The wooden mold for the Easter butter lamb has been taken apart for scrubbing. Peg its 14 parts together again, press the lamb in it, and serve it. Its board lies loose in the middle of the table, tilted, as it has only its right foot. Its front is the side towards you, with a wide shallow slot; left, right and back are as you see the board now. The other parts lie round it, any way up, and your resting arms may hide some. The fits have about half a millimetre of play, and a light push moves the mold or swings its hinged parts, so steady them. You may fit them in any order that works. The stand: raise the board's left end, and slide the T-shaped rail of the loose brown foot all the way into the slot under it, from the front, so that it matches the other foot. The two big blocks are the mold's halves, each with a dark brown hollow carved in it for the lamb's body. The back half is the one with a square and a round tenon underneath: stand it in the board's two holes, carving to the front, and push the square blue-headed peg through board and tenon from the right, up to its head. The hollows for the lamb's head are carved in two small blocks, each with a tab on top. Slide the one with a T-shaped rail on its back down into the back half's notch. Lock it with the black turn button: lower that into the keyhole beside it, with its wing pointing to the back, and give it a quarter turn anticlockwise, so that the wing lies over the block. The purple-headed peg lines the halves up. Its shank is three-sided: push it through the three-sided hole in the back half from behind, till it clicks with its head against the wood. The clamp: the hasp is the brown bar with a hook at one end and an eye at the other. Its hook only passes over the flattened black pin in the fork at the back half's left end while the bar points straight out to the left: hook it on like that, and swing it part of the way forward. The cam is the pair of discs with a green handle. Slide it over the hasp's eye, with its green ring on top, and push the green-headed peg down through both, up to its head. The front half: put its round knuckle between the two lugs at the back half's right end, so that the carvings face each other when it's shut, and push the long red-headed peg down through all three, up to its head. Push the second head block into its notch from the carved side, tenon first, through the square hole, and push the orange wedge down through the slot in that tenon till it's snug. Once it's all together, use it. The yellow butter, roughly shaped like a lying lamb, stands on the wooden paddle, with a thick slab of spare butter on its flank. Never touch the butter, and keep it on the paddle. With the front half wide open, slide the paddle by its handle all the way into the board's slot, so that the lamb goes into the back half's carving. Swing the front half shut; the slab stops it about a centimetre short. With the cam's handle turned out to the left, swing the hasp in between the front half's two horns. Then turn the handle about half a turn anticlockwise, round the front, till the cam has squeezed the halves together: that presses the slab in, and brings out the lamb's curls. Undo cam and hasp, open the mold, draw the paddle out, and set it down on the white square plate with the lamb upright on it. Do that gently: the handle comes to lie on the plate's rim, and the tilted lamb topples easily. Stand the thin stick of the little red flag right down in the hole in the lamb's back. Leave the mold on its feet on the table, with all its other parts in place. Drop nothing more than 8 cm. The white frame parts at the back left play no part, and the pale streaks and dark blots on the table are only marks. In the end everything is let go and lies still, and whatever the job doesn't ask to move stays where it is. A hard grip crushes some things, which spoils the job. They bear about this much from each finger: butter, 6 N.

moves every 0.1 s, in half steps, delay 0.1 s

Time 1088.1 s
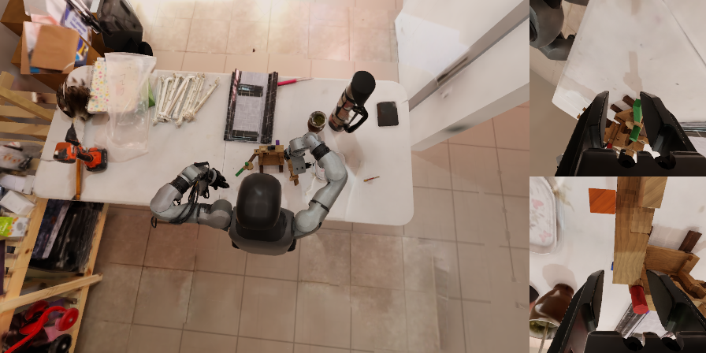C578 R530733323499600506402501480044e556674292 L455739292545589490444536575033e419674265

L366524503507464551500
L366518503509468549500
L366514503511470548500
L378516501510474538500
L392516510514478530500
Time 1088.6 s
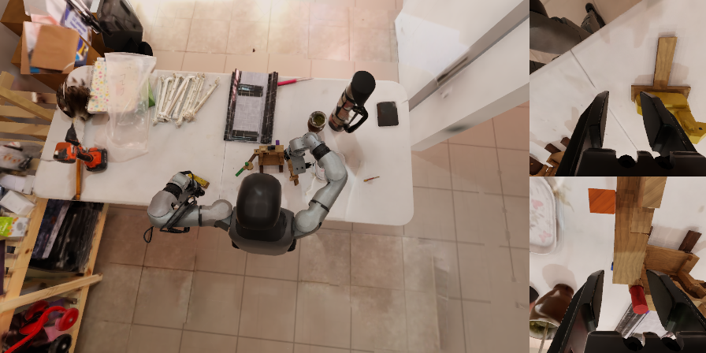C578 R530733323499600506402500480044e556674292 L424747286510599494416511552033e419669259

L436510513511488517500
L470504504505494509500
L492504491
L496502488
L496502488
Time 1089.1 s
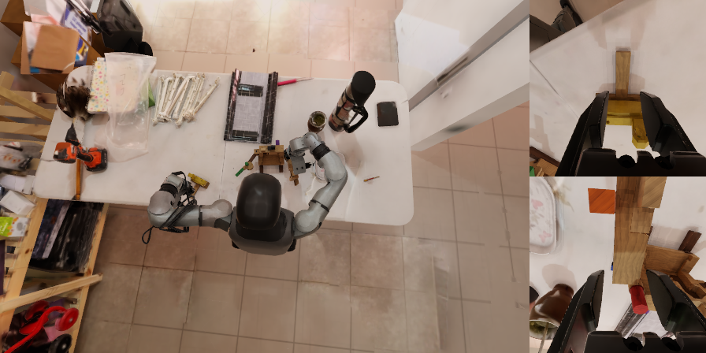C578 R530733323499600506402500480044e556674292 L413748289500600502412499547033e420669260

L497502490
L497502490
L499502493
hold
hold
